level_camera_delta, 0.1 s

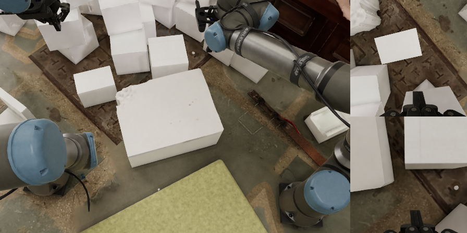R 149 911 735, -17 99 -3, -15 0 99, 0. L -352 744 682, 5 100 6, -99 5 -9, 0. Camera 1106, 2 90 44, 100 -2 0

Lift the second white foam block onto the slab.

R485508499500500500500 L500500500500500500499
